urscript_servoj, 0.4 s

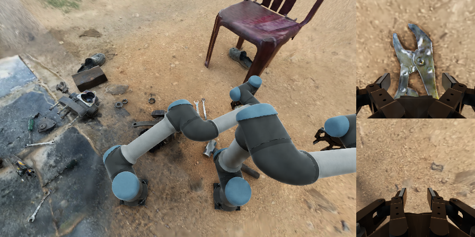R joints -258 -91 105 -103 -90 -23, 231 -691 262, -1 0 -100, -82 -57 0, 36. L joints -237 -22 30 -98 -90 -61, 595 -404 29, 0 1 -100, 8 -100 -1, 85. Camera -122 32 1072, 50 0 -87, 4 -100 2
servoj([-4.4952, -1.5872, 1.8291, -1.8062, -1.5731, -0.3937]) # right
rq_move(147) # right
servoj([-4.1355, -0.3818, 0.5290, -1.7154, -1.5683, -1.0697]) # left
rq_move(1) # left

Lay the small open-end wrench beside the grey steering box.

rq_move(146) # right
servoj([-4.0967, -0.5508, 0.6025, -1.6249, -1.5683, -1.0310]) # left
